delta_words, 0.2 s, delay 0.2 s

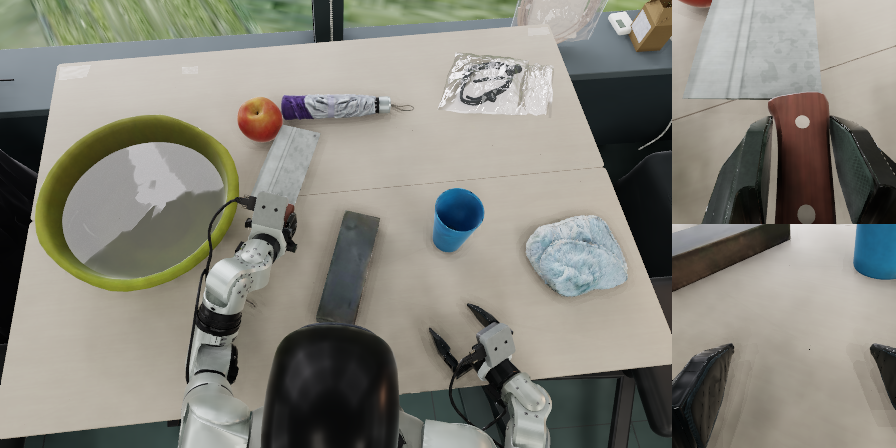R 200 833 201, -52 30 80, 85 7 52, 82. L -100 787 386, 18 54 82, 97 4 -24, 31. Camera 856, 0 91 42, 100 1 0

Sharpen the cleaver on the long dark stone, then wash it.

R right 0 L right 6 up 7 away 1 tipaway 1 cw 1 tipright 2 close 31
